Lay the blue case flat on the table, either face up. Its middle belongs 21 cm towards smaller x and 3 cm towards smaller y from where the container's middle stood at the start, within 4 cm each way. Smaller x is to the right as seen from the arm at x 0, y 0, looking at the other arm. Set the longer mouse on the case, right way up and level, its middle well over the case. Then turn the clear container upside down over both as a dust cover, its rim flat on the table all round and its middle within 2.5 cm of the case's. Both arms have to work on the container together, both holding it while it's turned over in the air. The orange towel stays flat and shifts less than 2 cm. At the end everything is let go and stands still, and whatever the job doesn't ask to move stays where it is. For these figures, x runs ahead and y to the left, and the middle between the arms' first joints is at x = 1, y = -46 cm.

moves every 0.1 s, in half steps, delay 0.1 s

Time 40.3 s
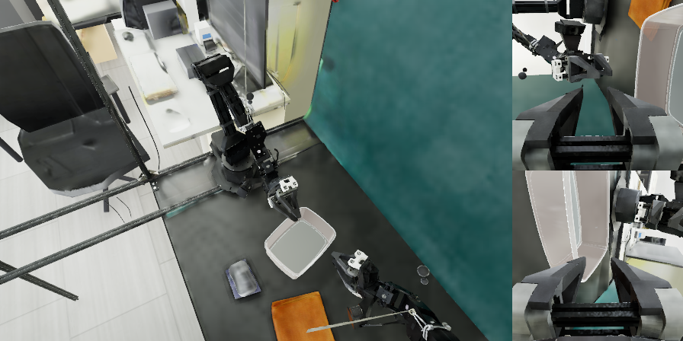C555 R553706318434539565472408527024 L527691343544522413484597517024

R504496505 L489498511496504491500
R503488503 L496502502
R502484504505502502500 L500506500
R502484504 L501504497
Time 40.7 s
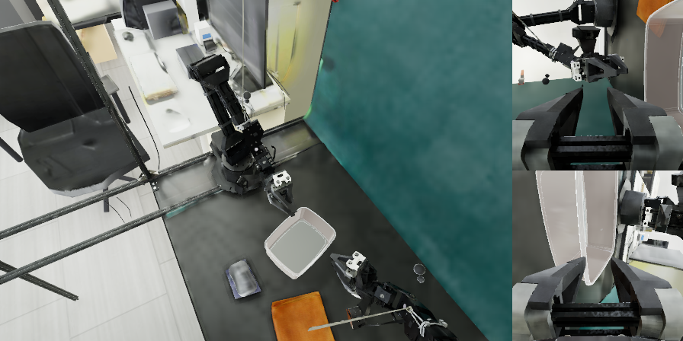C555 R553709319434539564472408527024 L525690345543516411494599515024

R503484503 L501504497
R503484501 L501504497
R503486501 L501504497
R502486499 L501504497
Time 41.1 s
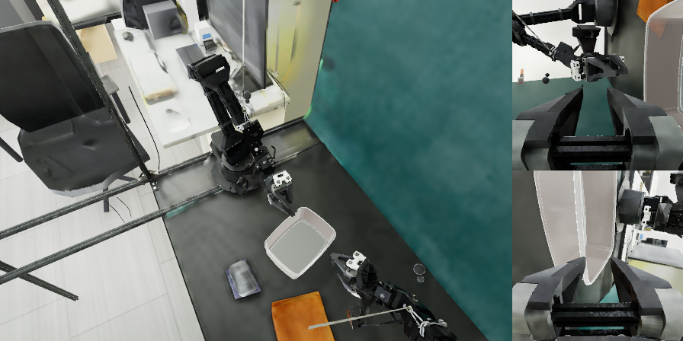C555 R553708319434538565473408527024 L525690345543516411493599515024

R500492500
R500494500
hold
hold
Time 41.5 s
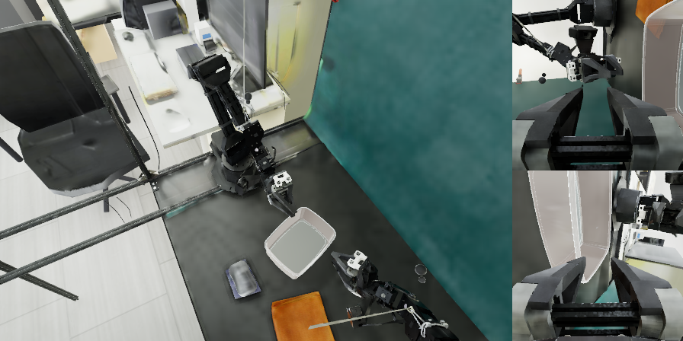C555 R553707319434537565473407526024 L525690345543517411492599515024

hold
hold
R497512499
R496520502500502500500
R488540503
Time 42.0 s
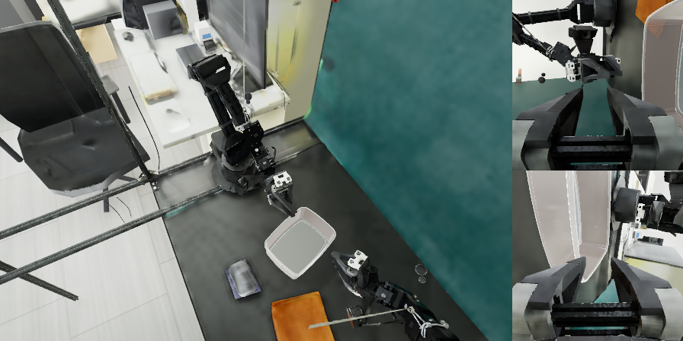C555 R554707320434537566473407525024 L525690345543517411492599515024

R482556503497502499500
R472558505
R465550510
R465536514
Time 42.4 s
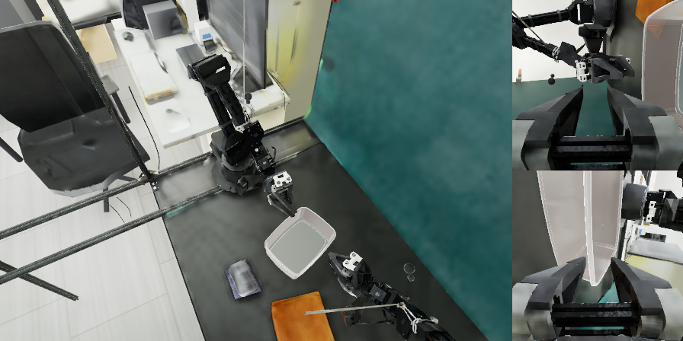C555 R552716321436538567473407526024 L525690345543517411492599515024

R468522522
R471514520
R474514517
R479510513
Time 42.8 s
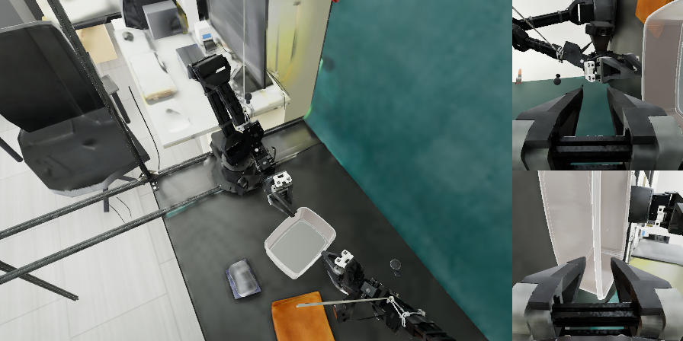C555 R549718324436537567474407527024 L525690345543517411492599515024

R482508509
R484506504
R486504502
R487504501
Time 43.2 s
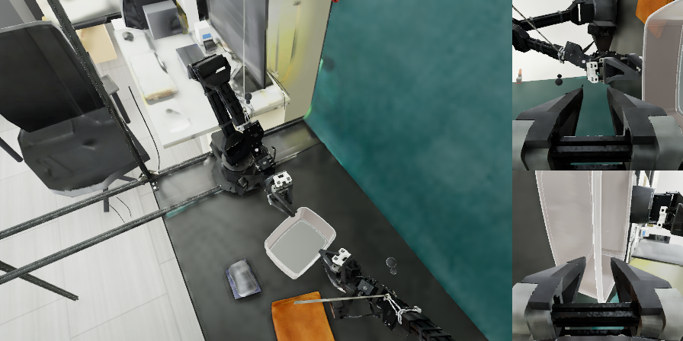C555 R548719325436537567474407527024 L525690345543517411492599515024

R487504501
R487504501
R487502501
R491502499
hold
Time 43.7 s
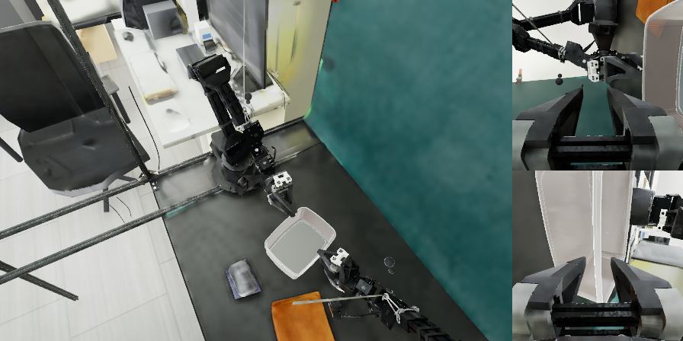C555 R546719326436538567473407526024 L525690345543516411492599515024

hold
hold
R500500500500500500476
R498500501500500500476
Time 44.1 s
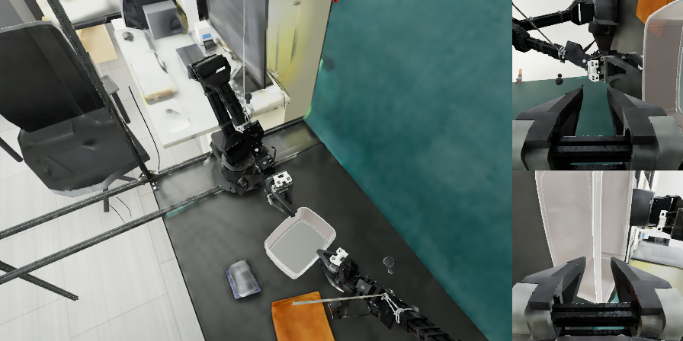C555 R546719326436538567473407526018 L525690345543516411492599515024

R500500500500500500489
R500500500500502500492
R500500500500502500492
R499500498500500500492
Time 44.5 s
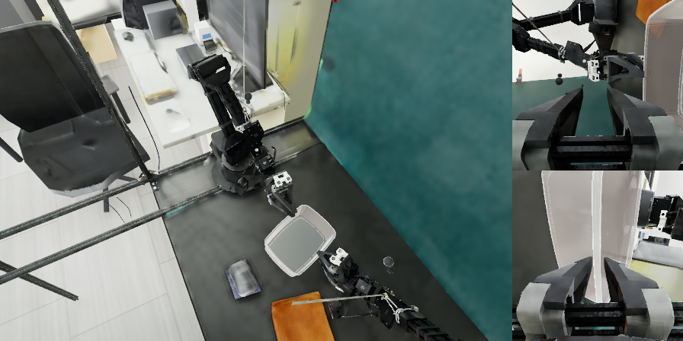C555 R546719326436538567473407526009 L525690345543516411492599515024

hold
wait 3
R500488500
R502476499
R502448484501508502492 L500506500
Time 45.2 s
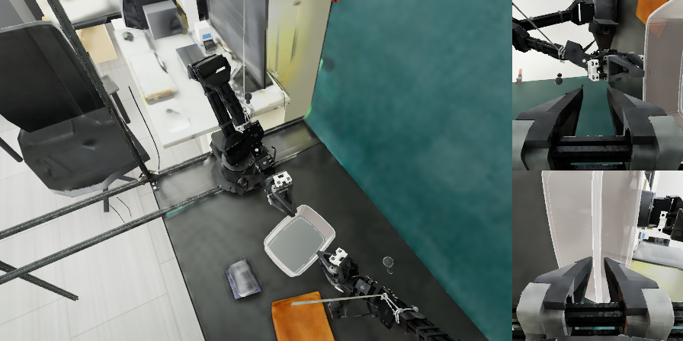C555 R546719325436538566473408527009 L525690345543516411492599515024

R502426467501516502492 L500514500
R497436434501528502492 L498526501
R496452411500536500492 L497542503
R497470408498536501492 L495544504
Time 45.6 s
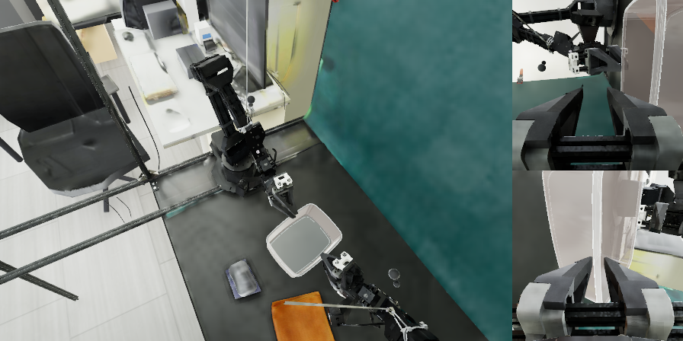C555 R546709319444537574475407528009 L526692344543515411493599514024

R501480418497532503492 L496540506
R507492443495526504492 L494530507
R507496463495520504492 L495522509
R508502482496512502492 L495518509
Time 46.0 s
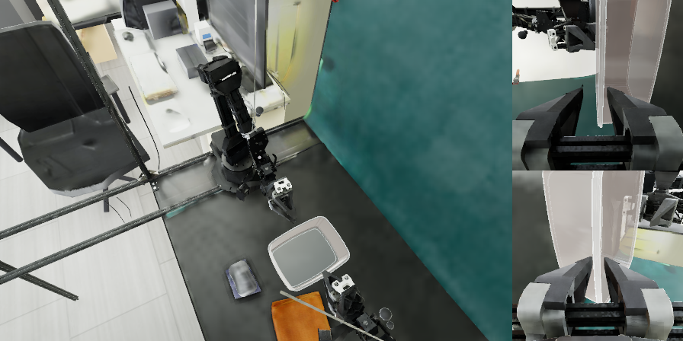C555 R545704306457537582481407531008 L526697344543515411493599514024

R505504491496506502493 L494512507
R505506496 L494510507
R503504497 L494510507
R501504497 L492510507
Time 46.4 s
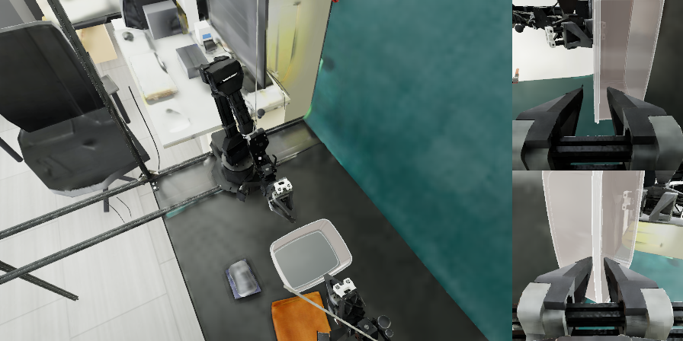C555 R545704304459537583483407533008 L526698344543515411492599513024

R502504499 L492510507
R501504497 L493506505
L497502503
hold
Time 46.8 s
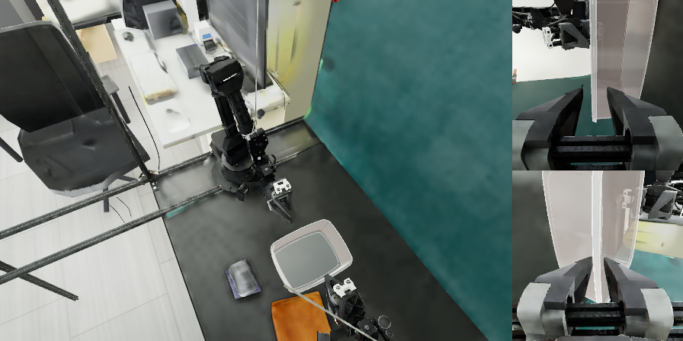C555 R546704304460538583483407533008 L525699345543517411492599515024

hold
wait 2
L504498488499496498500
L507498475499494498500
L508500462
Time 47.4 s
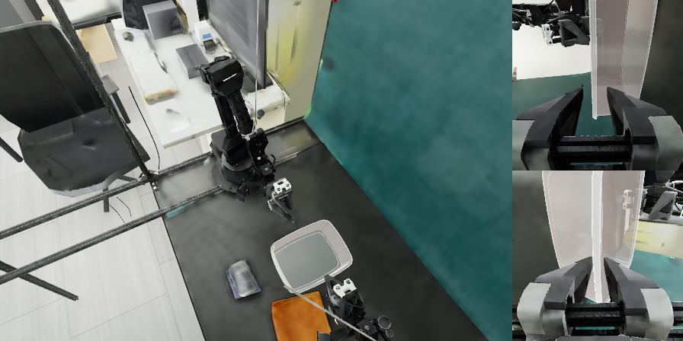C555 R546704304460538583483407533008 L526700345545517412493599515024

L516500455
L518498458
L515496464
L510494470
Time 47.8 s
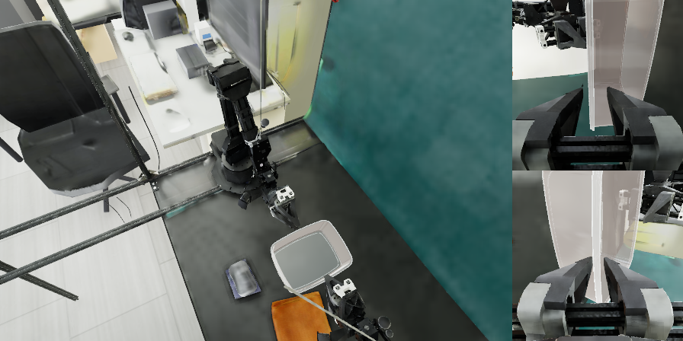C555 R546704304459538583482407533008 L528701340546518413492598515024

L505494476
L501492482
L498490486
L497490488
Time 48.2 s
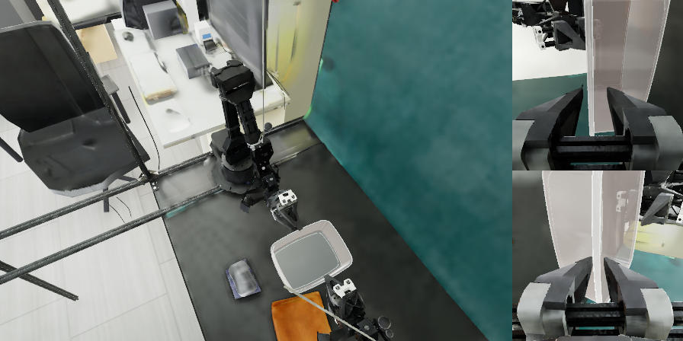C555 R546704304459538583482407533008 L530702337546518413491598515024

L497490488
L498490490
L497490488
L499492492
L498496494
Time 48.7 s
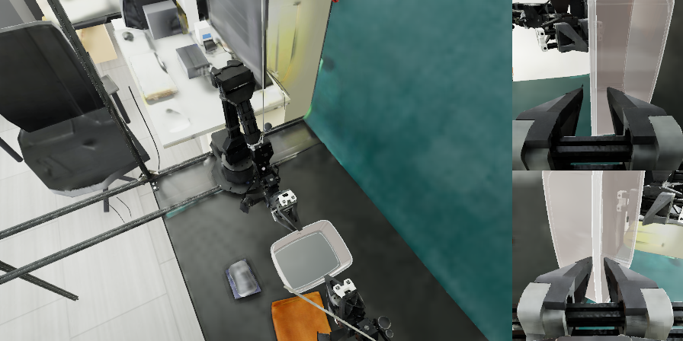C555 R546704304459538583482407533008 L529701336546517413492599515024

hold
hold
hold
hold
